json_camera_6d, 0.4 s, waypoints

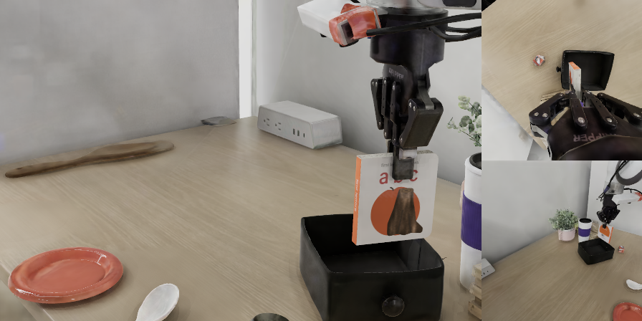R 171 5 753, 0 95 32, -17 -31 93, 14. Camera 426, 0 -95 -32
{"arm": {"position": [0.171, 0.005, 0.753], "rotation": [-0.985, 0.058, -0.160, -0.170, -0.314, 0.934], "gripper": 0.014}}

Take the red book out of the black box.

{"arm": {"position": [0.171, 0.002, 0.754], "rotation": [-0.986, 0.056, -0.160, -0.169, -0.314, 0.934], "gripper": 0.000}}
